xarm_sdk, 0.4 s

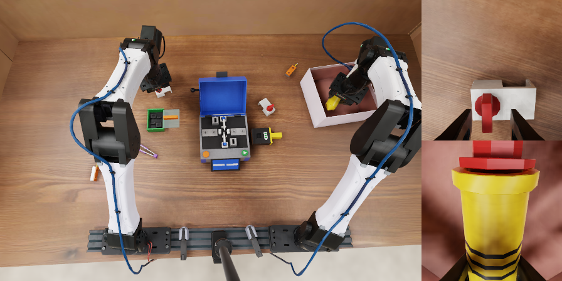R 451 -415 46, 9 -3 -100, -59 -81 -2, 34. L 503 208 49, 16 5 -99, 36 -93 1, 31. Camera 63 31 787, 31 -1 -95, -1 -100 0
right.set_servo_cartesian([451.0, -414.6, 46.1, -178.7, -5.1, -36.5])
right.set_gripper_position(303)
left.set_servo_cartesian([502.9, 207.5, 48.5, 179.2, -9.7, 21.4])
left.set_gripper_position(277)

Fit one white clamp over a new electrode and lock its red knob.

right.set_servo_cartesian([454.0, -414.1, 22.6, -179.7, -1.0, -36.4])
right.set_gripper_position(193)
left.set_servo_cartesian([504.2, 210.9, 43.9, 179.6, -9.7, 22.3])
left.set_gripper_position(271)
